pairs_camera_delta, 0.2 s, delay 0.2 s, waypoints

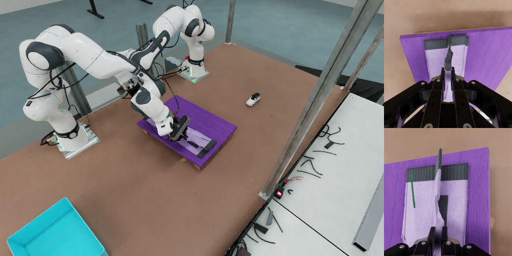R -36 48 1132, 47 49 73, -56 81 -18, 12. L -262 -121 1271, 36 62 70, 60 -73 34, 12. Camera 1018, 0 -68 -73

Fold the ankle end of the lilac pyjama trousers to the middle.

R: position x=+10 y=+2 z=+1 rotation rx=-0.2 ry=+0.1 rz=-0.3 grip=-11 | L: position x=+3 y=+21 z=-8 rotation rx=-0.3 ry=+1.3 rz=-1.1 grip=-11
